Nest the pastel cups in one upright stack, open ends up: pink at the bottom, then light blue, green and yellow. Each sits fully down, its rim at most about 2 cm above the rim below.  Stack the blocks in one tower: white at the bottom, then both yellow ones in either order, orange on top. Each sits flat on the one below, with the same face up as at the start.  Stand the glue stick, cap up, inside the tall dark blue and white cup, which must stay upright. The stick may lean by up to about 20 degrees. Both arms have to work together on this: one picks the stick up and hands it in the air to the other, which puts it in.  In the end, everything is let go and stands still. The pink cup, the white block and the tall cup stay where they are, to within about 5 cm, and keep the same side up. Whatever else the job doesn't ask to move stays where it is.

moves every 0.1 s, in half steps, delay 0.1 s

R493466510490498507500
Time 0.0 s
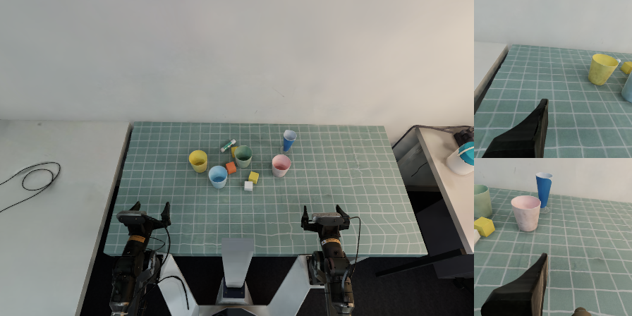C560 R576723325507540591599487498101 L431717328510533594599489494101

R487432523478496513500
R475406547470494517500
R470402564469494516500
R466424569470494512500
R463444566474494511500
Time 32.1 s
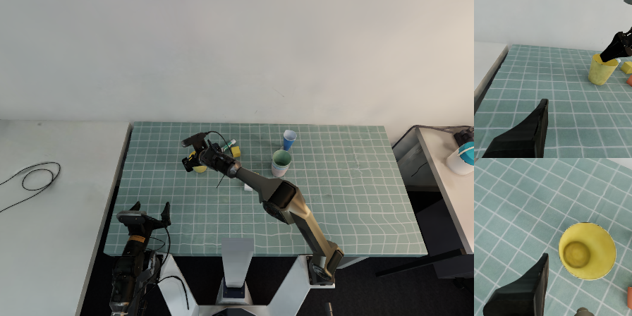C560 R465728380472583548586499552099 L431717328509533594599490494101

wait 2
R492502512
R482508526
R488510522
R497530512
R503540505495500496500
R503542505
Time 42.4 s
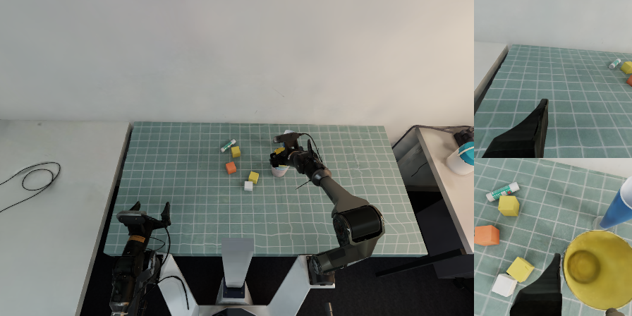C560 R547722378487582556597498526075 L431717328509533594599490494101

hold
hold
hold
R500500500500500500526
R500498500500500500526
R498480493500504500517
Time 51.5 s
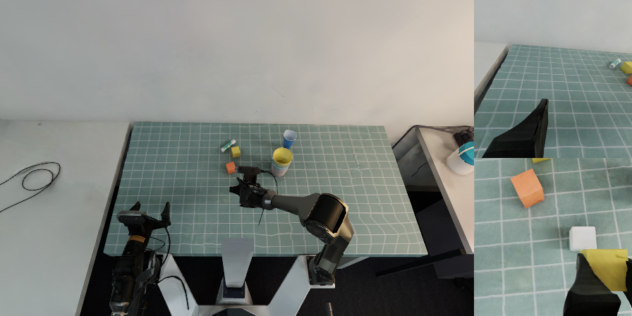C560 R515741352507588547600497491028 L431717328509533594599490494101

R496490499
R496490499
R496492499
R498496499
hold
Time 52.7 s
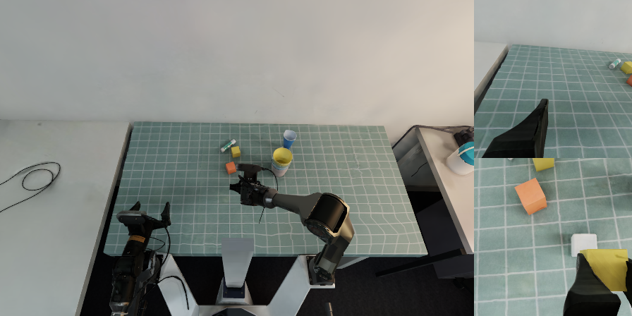C560 R515739355505587549600498492028 L431717328509533594599490494101

R498514537
R497514532
R496510522
R496514513
R498518508
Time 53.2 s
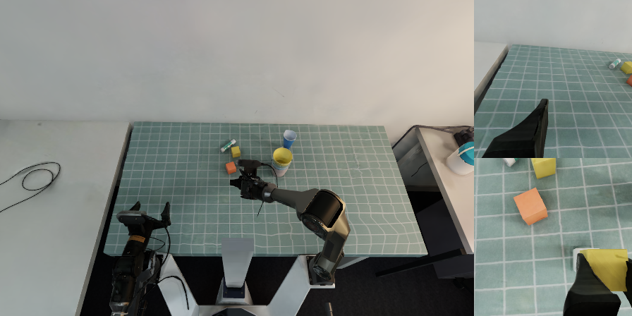C560 R515741359504588548600499493028 L431717328509533594599490494101

R498520508
R500522508
R502522507
R505518505
R507516504
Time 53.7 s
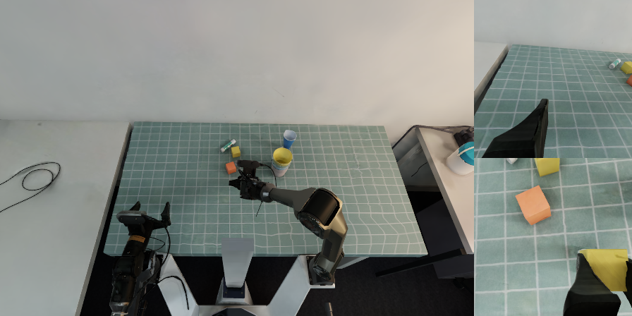C560 R513743360503588548600500493028 L431717328509533594599490494101

R507514504
R507512504
R508512502
R508512502
R506508502
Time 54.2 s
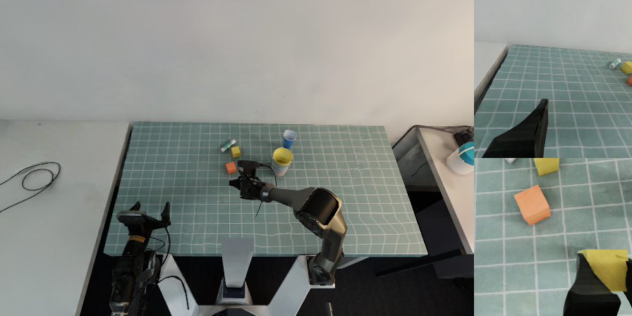C560 R514744360504588548600500493028 L431717328509533594599490494101

R504506501
hold
hold
hold
hold
R500498500502500501537
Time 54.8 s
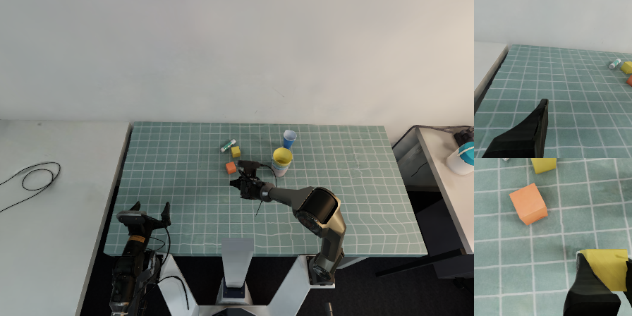C560 R514745360504588547600499492028 L431717328509533594599490494101

R500498500502500501537
R499472502500498500526
R497444503500498500507
R489430530500490500500
R484422558499486502500
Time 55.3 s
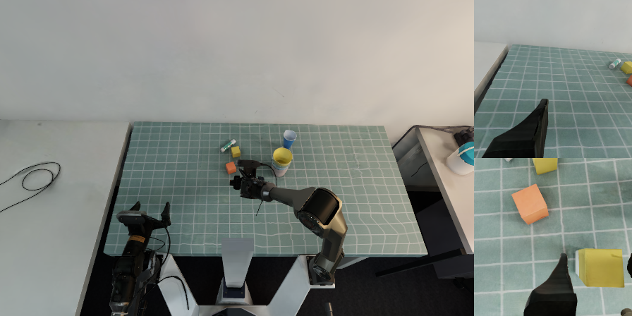C560 R514741361504588547600499495063 L431717328509533594599490494101

R479446575498484501500
R474472580496482499500
R470498579494482498500
R470510577492480498500
R470512577492480498500
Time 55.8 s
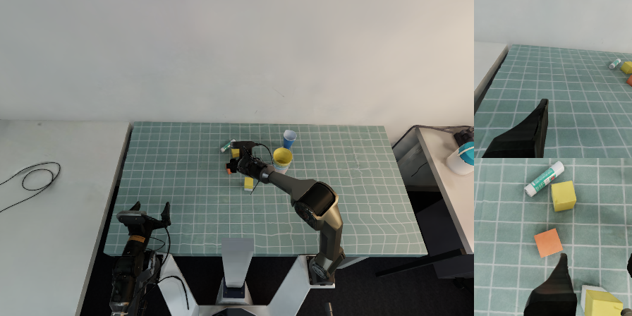C560 R510736376499589545600498505063 L431717328509533594599490494101

R470508571494482498500
R477504552496486499500
R480502540498490501500
R482500536498492501500
R482500534498492501500
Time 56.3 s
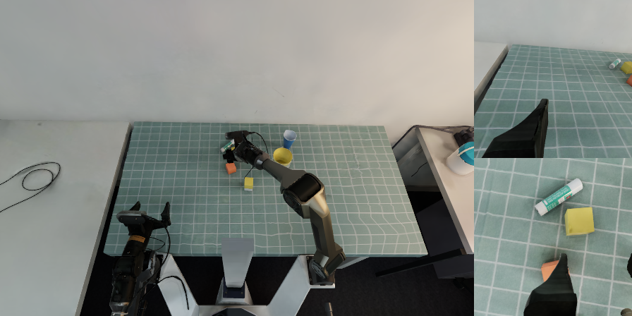C560 R505740388496591542599498516063 L431717328509533594599490494101

R486498529498492501500
R487496523498494501500
R489494516
R490494514
R490494514499498502500
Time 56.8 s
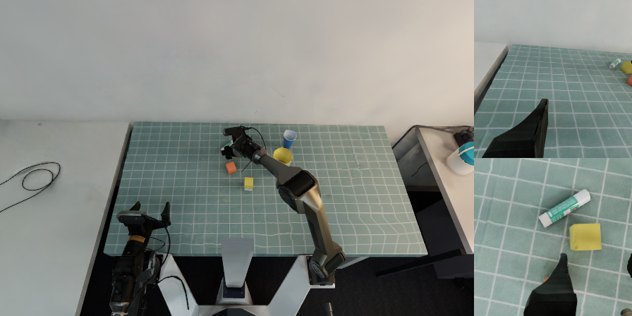C560 R503741394494592540598497520063 L431717328509533594599490494101

R489496516
R489496518499496502500
R492494512
R494492507
R495490505
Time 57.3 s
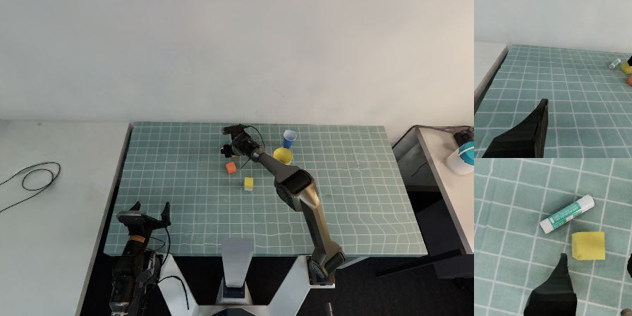C560 R503743396494592539598497521063 L431717328509533594599490494101

R493488502
R493488502
R496490501
R498494501
R498496501
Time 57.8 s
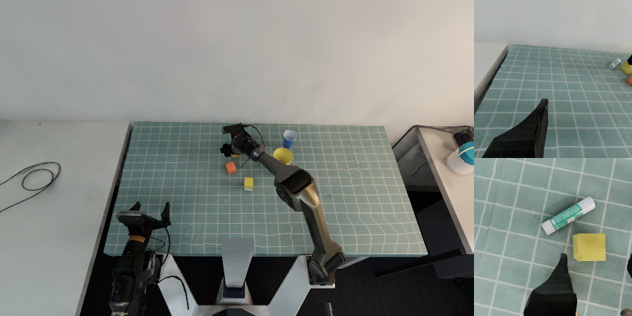C560 R502742396493592539598498522063 L431717328509533594599490494101

R499496502
hold
hold
hold
R498506516
R493514531501498502500
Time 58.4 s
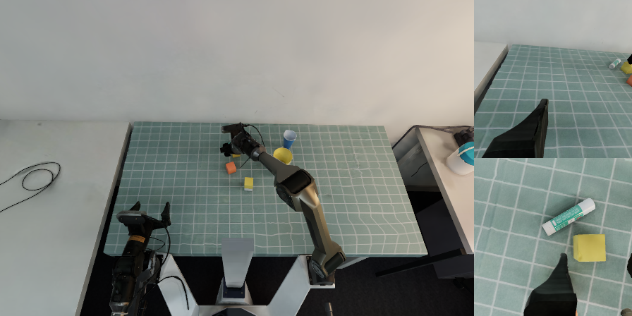C560 R502741397493592539598498522063 L431717328509533594599490494101

R494528528
R498540516
R496540507
R495532505
R497528503
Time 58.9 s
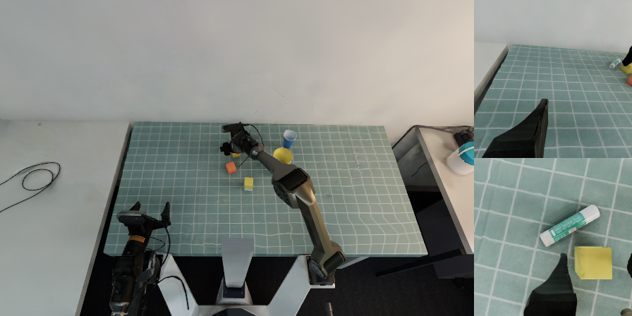C560 R501747401492592539597499522063 L431717328509533594599490494101

R500524500
R501524498
R502526499
R502528501
R502530501
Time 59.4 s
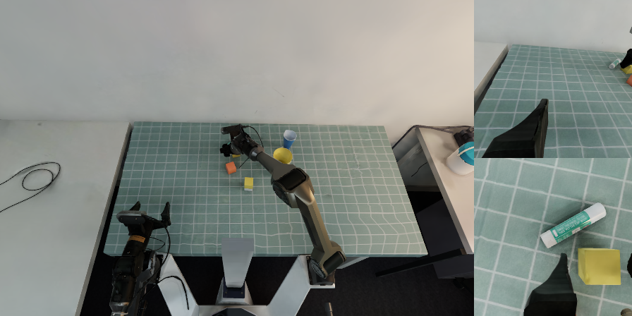C560 R500749401491591539597500523063 L431717328509533594599490494101

R502524499
R504516499
R504512501
R502510501
R502510501
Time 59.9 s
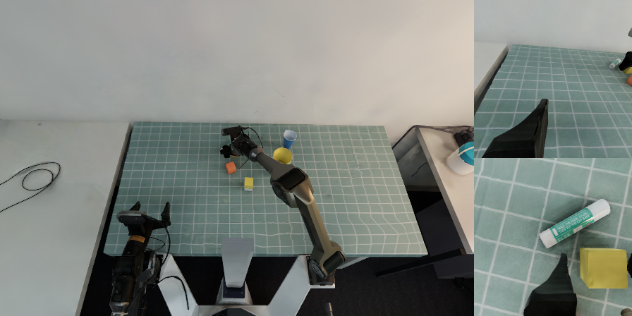C560 R500751401491592539597500523063 L431717328509533594599490494101

R502510501
R502508499
R502506499
hold
hold
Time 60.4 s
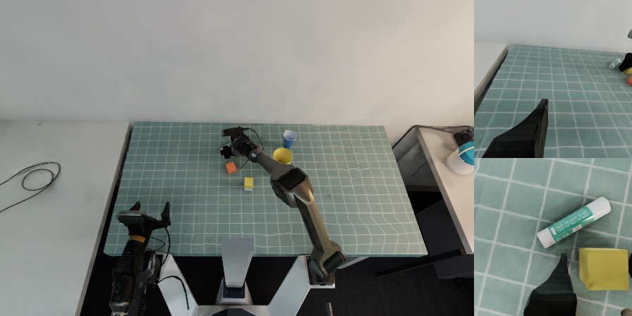C560 R501753401491591540597499523063 L431717328509533594599490494101

hold
hold
R500500500500500500460
R500500500500500500460
R500500500500500500470
R500500500500500500488
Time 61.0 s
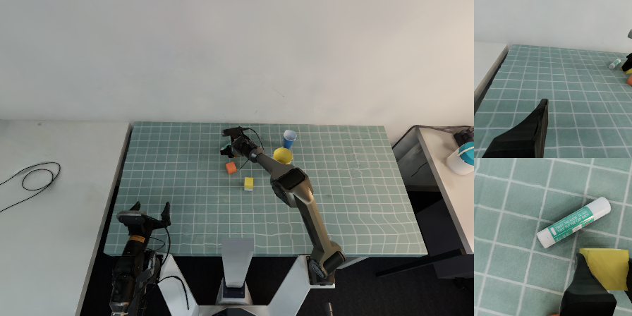C560 R501753401491591540597499523029 L431717328509533594599490494101

R500500500500500500492
R500500500500500500492
R500500500500500500492
R500476494
R501454488500504500490
R507418469500510500490
R510388451500514500490
R512398433500514500490
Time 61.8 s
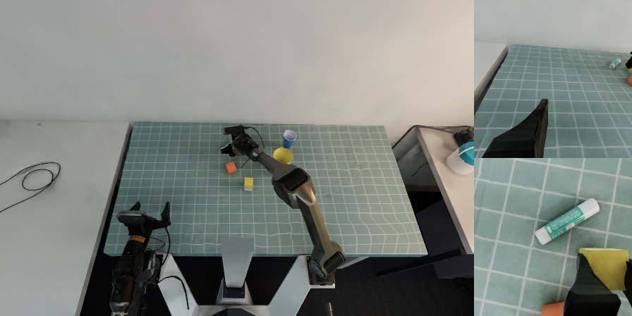C560 R503746399493592540598499519028 L431717328509533594599490494101

R513420423498514499490
R510456443498510499490
R512474441498510499490
R517478432498510499490
R520480420498512499490
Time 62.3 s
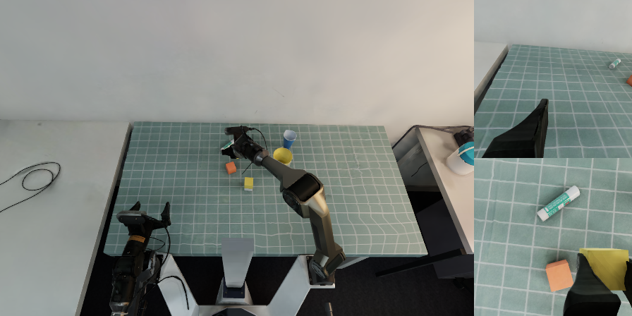C560 R506734385498592539600498509028 L431717328509533594599490494101

R519478418502512501490
R517482417501512502490
R516484419501512502490
R516486421501510502490
R514488427501510502490
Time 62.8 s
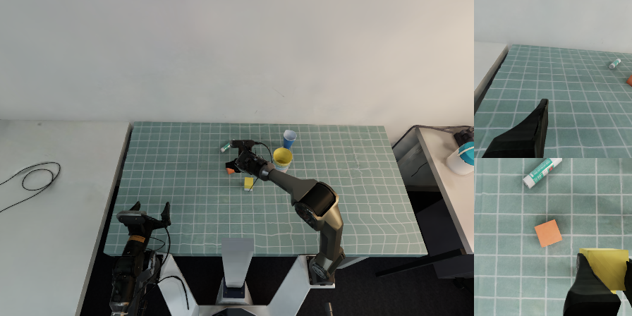C560 R511732368502592538600498500028 L431717328509533594599490494101

R511490445503506503490
R507490454504506501490
R505490460
R504490464502504501490
R505490468
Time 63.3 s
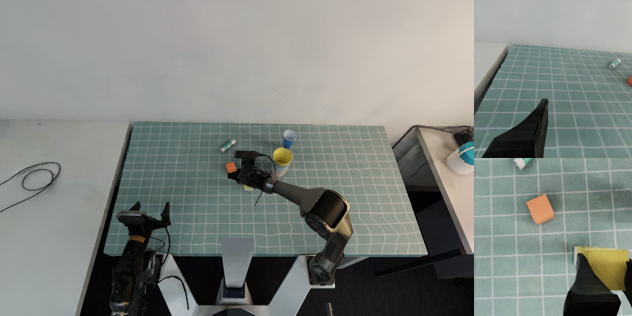C560 R513732359503592540600498496028 L431717328509533594599490494101

R506492472
R506492479
R505492481500502500490
R505492481
R506494479501504498490
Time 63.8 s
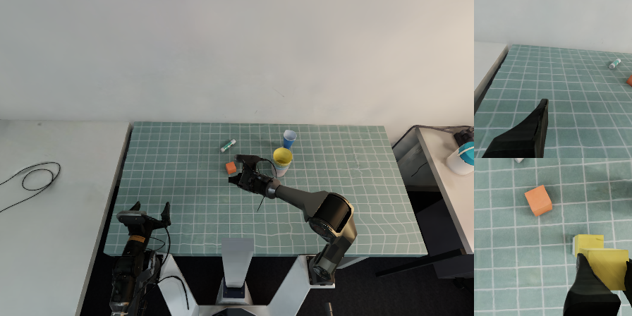C560 R513732355503592540600499495028 L431717328509533594599490494101

R506494479
R504492485
R505492489
R506492493
R506494493
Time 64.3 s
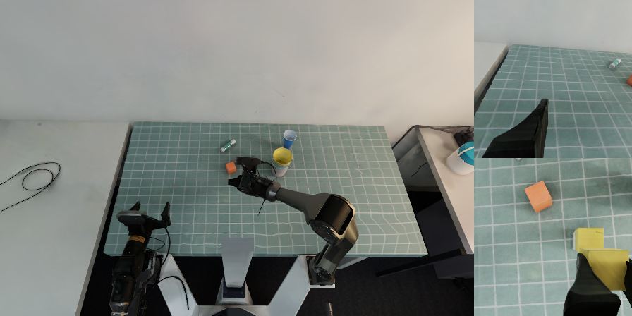C560 R513731353503592540600500494028 L431717328509533594599490494101

R504494495
R504492495
R504494495
R503496497
hold
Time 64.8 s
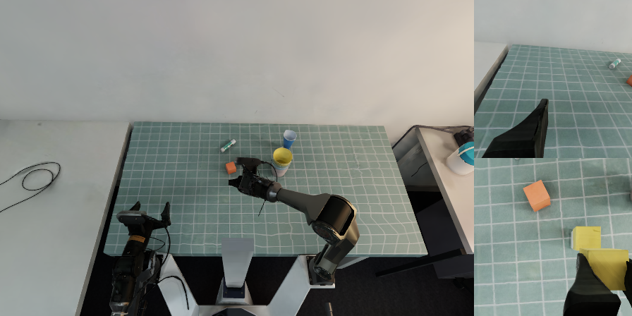C560 R514731353504591540600499494028 L431717328509533594599490494101

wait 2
R501502517
R504504532498498501490
R500504529
R500510531
R496516528
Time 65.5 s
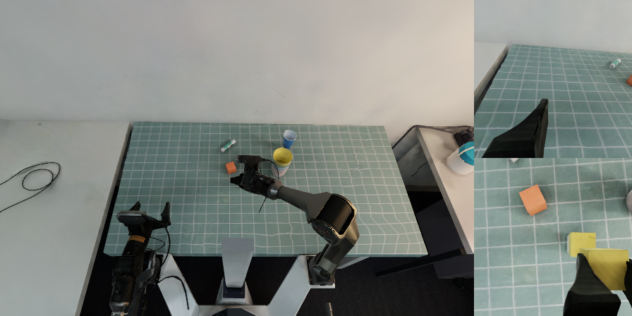C560 R516731355505592540600497494028 L431717328509533594599490494101

R494518529
R492516527
R490510522
R489512516
R489516511
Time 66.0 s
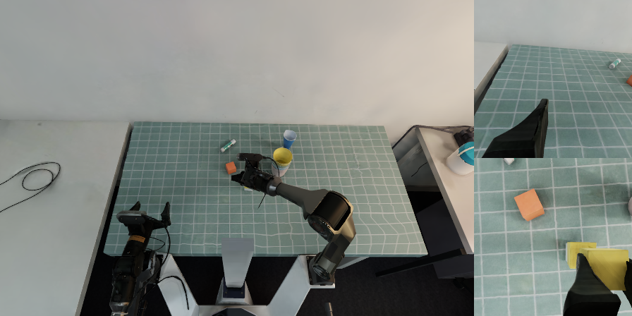C560 R516733358505592539600497494028 L431717328509533594599490494101

R491520510
R493522509
R496520507
R498516508
R500512506
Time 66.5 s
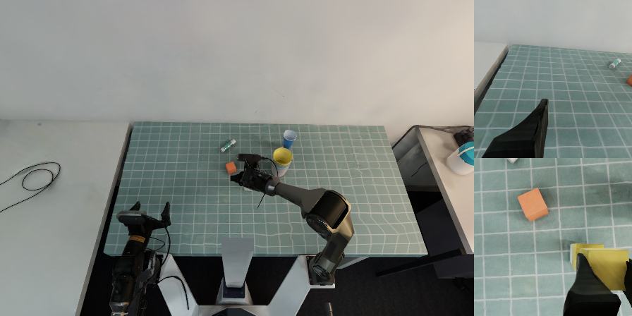C560 R515735359504592539600498495028 L431717328509533594599490494101

R500510506
R500510506
R500510506
R498508506
R499506502
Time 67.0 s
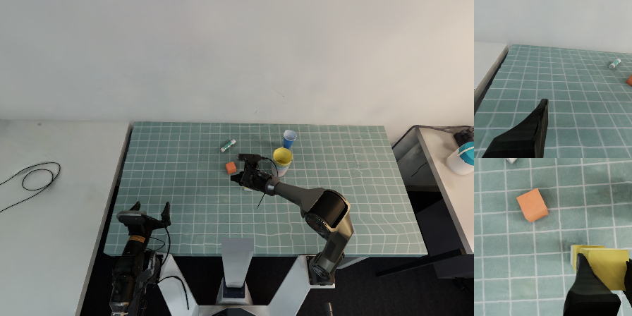C560 R515736359503592539600498495028 L431717328509533594599490494101

hold
hold
hold
R500498500500500500537
R500498500500500500537
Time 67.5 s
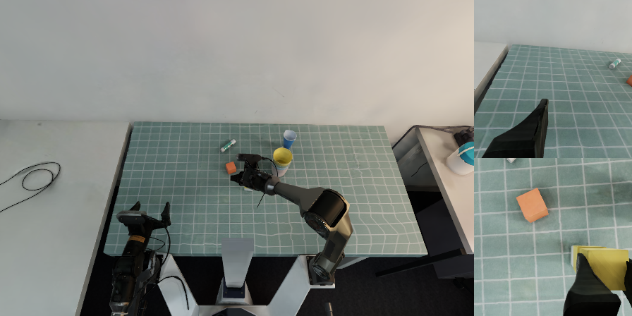C560 R515737360503592539600499495033 L431717328509533594599490494101

R499478502500500500526
R499458502500500500507
R491432518498488499500
R482412534498478501500
R466432547498472501500
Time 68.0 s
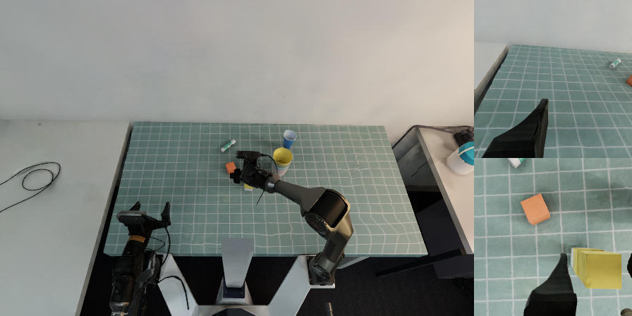C560 R514730363502592538600498500063 L431717328509533594599490494101

R455462550496470501500
R448502546494470500500
R449528540492470500500
R454540533494472500500
R455538527496474501500
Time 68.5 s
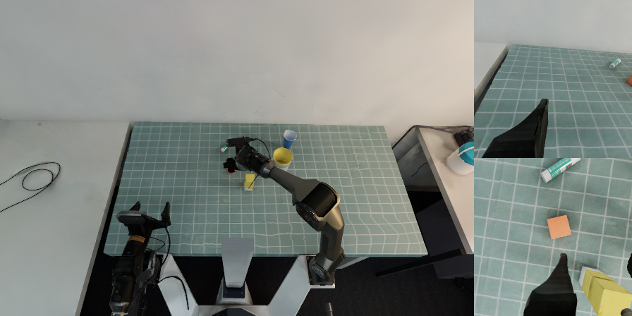C560 R506730371496594534598497518063 L431717328509533594599490494101

R461526522499480504500
R468518518499484504500
R470512517501486504500
R473510515501488504500
R475508514501490504500
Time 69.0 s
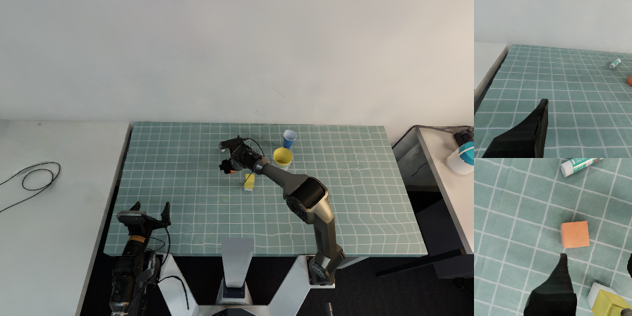C560 R501738375493595531595497531063 L431717328509533594599490494101

R478504513501492504500
R481500509500494506500
R481498509500496506500
R481500509501494504500
R480500511501494504500
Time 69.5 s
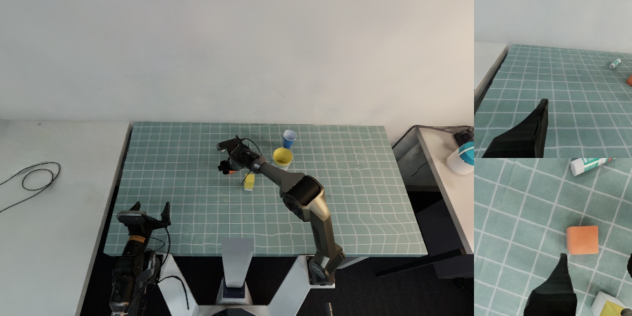C560 R499741376492595529594497534063 L431717328509533594599490494101

R483498510503496505500
R485492508503498505500
R488490507503498505500
R488488505
R488488505
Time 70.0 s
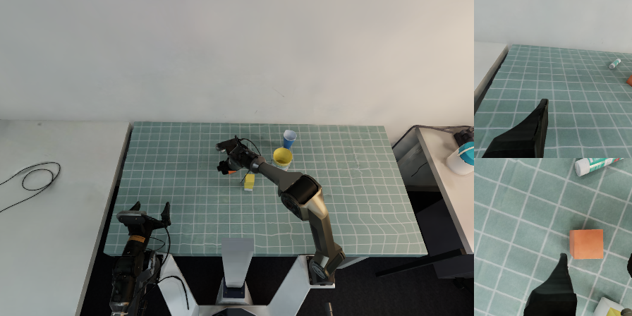C560 R499743376491595529593497536063 L431717328509533594599490494101

R488488505
R491490504
R494494500
R496496499
hold
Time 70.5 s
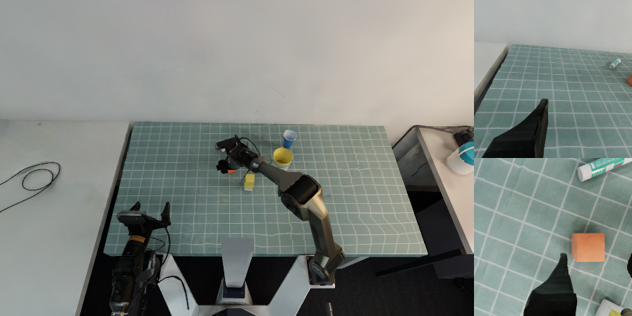C560 R497741377490595530593499536063 L431717328509533594599490494101

hold
R492506512
R485516525
R488530522
R499540512498500499500
R503542503
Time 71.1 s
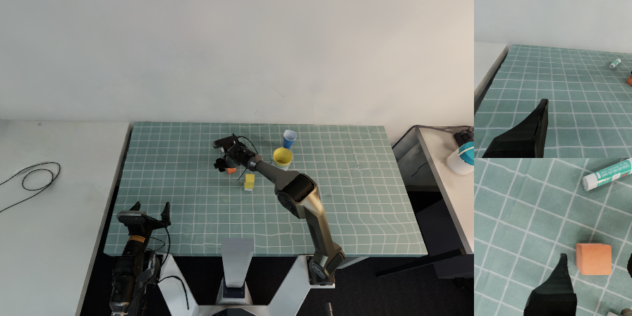C560 R495744380489595531593499537063 L431717328509533594599490494101

R504536501
R507536498
R509528496
R509528496
R509528496
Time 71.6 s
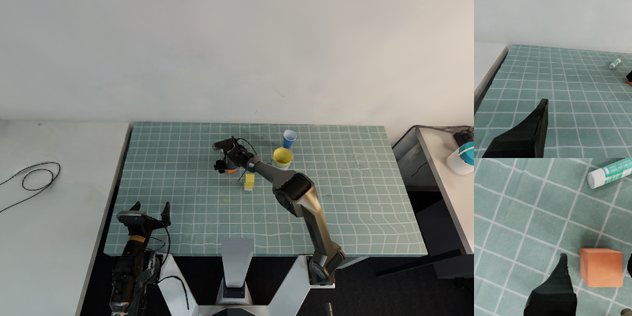C560 R494748381487594531593500537063 L431717328509533594599490494101

R510530494
R510532494
R512526495
R511520497
R511514497
